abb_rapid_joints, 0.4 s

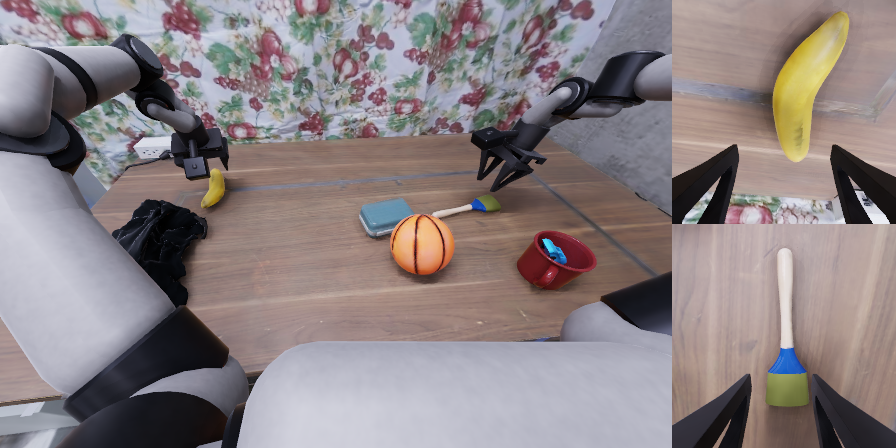R joints 25 142 38 -102 57 -13 -74, 515 -290 94, -7 25 -96, 97 23 -1, 44. L joints 46 154 52 -64 -13 -67 -27, 589 380 82, 25 8 -97, -30 95 0, 68. Torso joints 559. Base. Camera 64 61 416, 70 0 -72, 0 -100 0
T_ROB_R: MoveAbsJ [24.7,141.7,38.0,-101.9,57.0,-13.1,-73.7], vmax, fine, tool0;
T_ROB_R: g_MoveTo 43.6;
T_ROB_L: MoveAbsJ [45.7,154.5,51.8,-63.9,-12.6,-66.8,-27.0], vmax, fine, tool0;
T_ROB_L: g_MoveTo 68.0;
Set_torso [559.3];
Set_base [0.0,0.0,0.0];

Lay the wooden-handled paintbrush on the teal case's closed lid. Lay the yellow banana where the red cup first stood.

T_ROB_R: MoveAbsJ [26.7,142.3,38.3,-101.8,56.5,-13.4,-72.2], vmax, fine, tool0;
T_ROB_L: MoveAbsJ [45.0,155.1,49.8,-65.3,-12.6,-65.8,-25.3], vmax, fine, tool0;
T_ROB_L: g_MoveTo 68.3;
